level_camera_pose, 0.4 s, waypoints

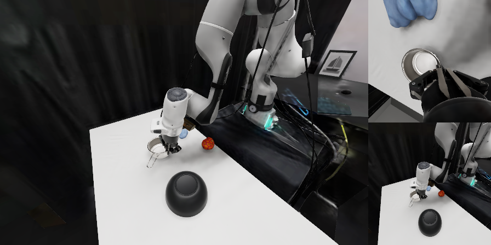R -88 505 478, -19 97 15, 77 24 -59, 7. Camera 540, -1 56 83, 100 2 0
R478626369481597515577524441007

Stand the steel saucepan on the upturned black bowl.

R481613365481597515577524440000
